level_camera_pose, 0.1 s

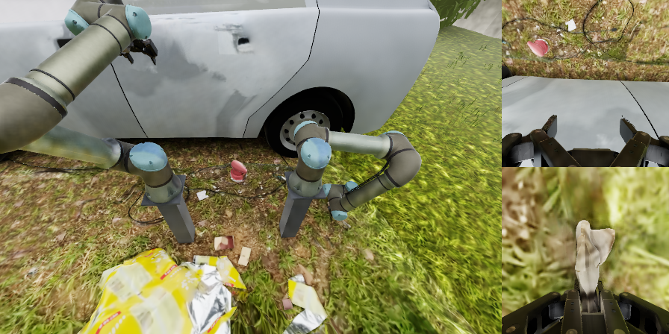R 613 1234 704, 0 100 0, 100 0 10, 23. L -446 348 911, -3 89 45, -100 0 -7, 88. Camera 1248, 2 74 67, 100 -3 0
R653808426500600500600500510023 L389587478497589545400500493088

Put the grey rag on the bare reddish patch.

R653805426500600500599500510000
